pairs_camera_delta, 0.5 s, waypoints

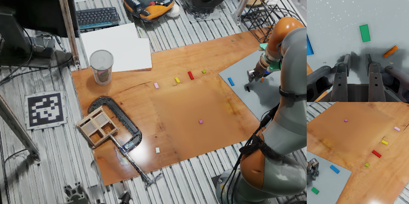R 513 -117 1586, -11 42 90, 97 -15 19, 30. Camera 1345, 10 -45 -89

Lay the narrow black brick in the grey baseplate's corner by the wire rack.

position x=-18 y=+39 z=-14 rotation rx=-1.3 ry=+0.4 rz=-0.8
